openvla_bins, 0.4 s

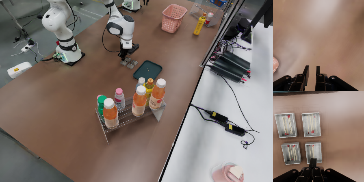R -110 -263 1224, -18 54 82, -57 63 -53, 1. L 79 -761 1298, -6 65 76, -99 6 -14, 18. Camera 884, 6 -59 -81

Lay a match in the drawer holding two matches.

128 131 132 128 129 127 0 128 128 128 128 128 128 52
